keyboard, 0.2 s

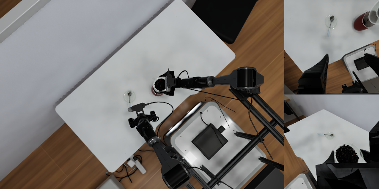R 118 1185 164, -75 66 2, 3 0 100, 89. L 0 1135 -35, -4 99 15, 95 -1 31, 100. Camera 1364, 0 100 9, 100 0 0

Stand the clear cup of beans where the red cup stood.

R> d10 f4 w26 e3 x40 L> a10 f12 w16 k1 e1
